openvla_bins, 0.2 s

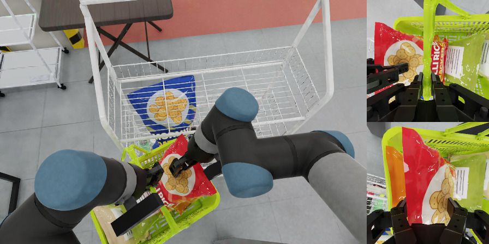R 6 130 656, -34 57 74, -78 26 -56, 58. L -81 152 565, 23 28 93, -81 59 2, 11. Camera 1651, 1 -42 -91

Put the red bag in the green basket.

128 128 127 128 128 128 173 128 128 128 128 128 128 0
